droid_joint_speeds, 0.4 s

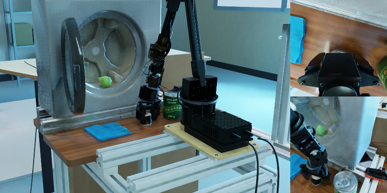R joints 0 17 51 31 22 -45, 220 26 24, 7 19 -98, 29 -94 -16, 50. Camera -687 568 392, 83 -49 -27, -51 -86 0

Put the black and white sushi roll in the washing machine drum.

[0.01, 0.01, -0.01, -0.03, 0.02, 0.04, 1.00]
